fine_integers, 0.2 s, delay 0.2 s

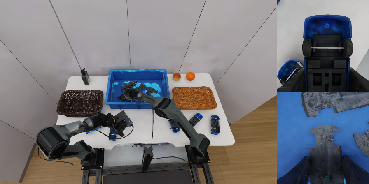R 422 89 17, 42 11 -90, 24 -97 0, 44. L 156 129 107, 18 -31 -93, -85 -53 2, 49. Camera -192 35 1018, 55 -2 -84, -4 -100 0
42150,8946,1667,-29863,-3667,-6764,4395,15627,12933,10675,25509,-14092,4622,4920

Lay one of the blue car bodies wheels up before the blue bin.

42150,8947,1667,-29862,-3660,-6764,3364,16359,3546,5868,21611,-18501,4385,3892
